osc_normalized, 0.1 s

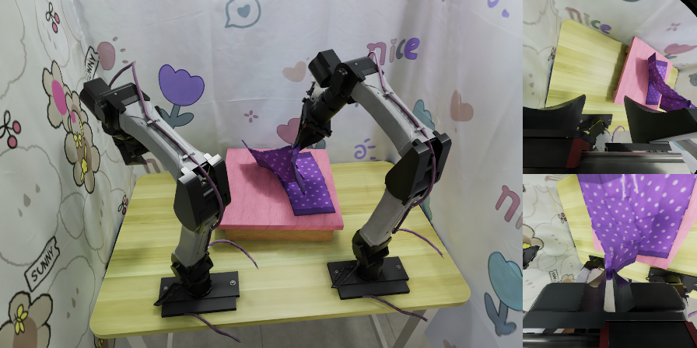R 210 -55 308, 30 44 -85, -9 -87 -49, 12. L 218 312 303, 68 -16 -72, 15 -93 35, 80. Camera -524 125 841, 76 -8 -65, -11 -99 0

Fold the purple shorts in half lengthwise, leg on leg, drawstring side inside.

[-0.002, -0.044, -0.003, 0.020, -0.005, 0.001, 1.00, 0.000, 0.000, 0.000, 0.000, 0.000, 0.000, -0.85]
